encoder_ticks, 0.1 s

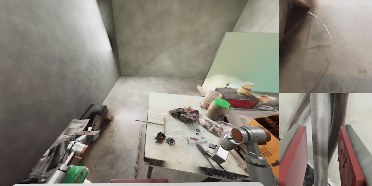R joints 104 -63 -81 -115 21 126 -44, 307 -502 93, 8 -15 -99, 67 -72 16, 17. L joints -80 -89 103 -101 16 44 -18, 549 421 -15, 75 1 -66, -1 -100 -3, 84. Torso joints 84. Base. Camera 58 -2 801, 80 0 -61, -1 -100 0
3230,1332,1122,735,2283,3482,1549,17,1139,1031,3222,894,2235,2554,1845,84,84,0,0,2048

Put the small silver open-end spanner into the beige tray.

3204,1378,1125,732,2240,3439,1606,0,1139,1031,3222,894,2235,2554,1845,84,84,0,0,2048
